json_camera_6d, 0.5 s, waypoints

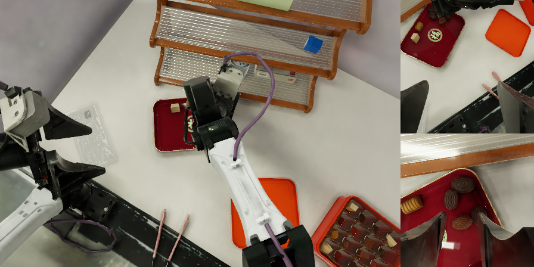R 51 -73 729, 26 -47 84, 93 35 -9, 38. L -193 27 451, 84 -19 51, 46 76 -46, 86. Camera 761, 0 -27 -96
{"right": {"position": [0.051, -0.073, 0.729], "rotation": [0.256, -0.809, -0.528, 0.931, 0.353, -0.089], "gripper": 0.038}, "left": {"position": [-0.193, 0.027, 0.451], "rotation": [0.298, -0.623, -0.723, 0.459, 0.758, -0.464], "gripper": 0.086}}

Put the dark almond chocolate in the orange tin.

{"right": {"position": [0.039, -0.089, 0.740], "rotation": [0.268, -0.781, -0.564, 0.919, 0.383, -0.092], "gripper": 0.038}, "left": {"position": [-0.193, 0.027, 0.451], "rotation": [0.299, -0.622, -0.724, 0.459, 0.758, -0.463], "gripper": 0.086}}
